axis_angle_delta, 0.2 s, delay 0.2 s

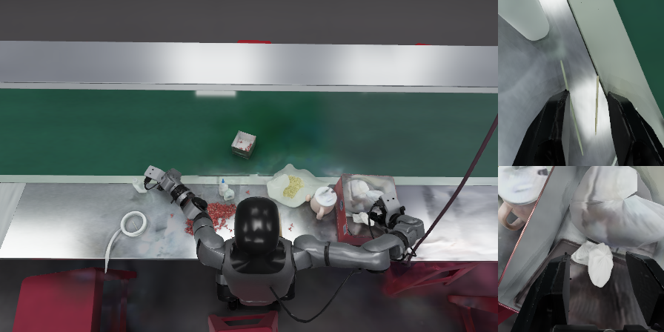R 178 -418 174, 57 22 -79, 36 -93 -1, 44. L 331 404 16, 19 48 -86, 93 -37 0, 28. Camera -183 35 1167, 47 0 -88, 2 -100 1

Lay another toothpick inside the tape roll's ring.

right gripper: 4.5
left position: 0.8 -0.2 0.8; rotation: 0.68 -0.34 -0.64 1.5; gripper: 3.0
